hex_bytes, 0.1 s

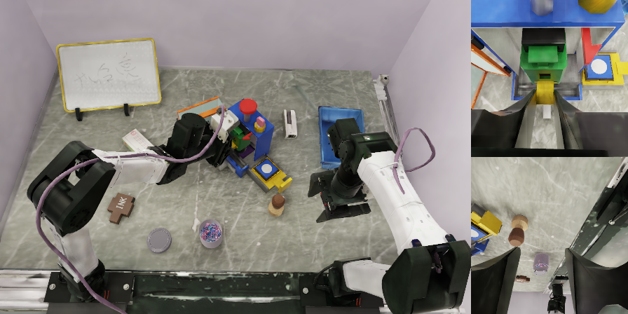R 233 791 343, 2 100 -2, 20 -2 -98, 63. L 12 841 541, 70 42 58, 64 0 -77, 22. Camera 938, 3 86 52, 100 -4 0

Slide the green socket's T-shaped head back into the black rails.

8008008008008008004CF812801827800800800E5A
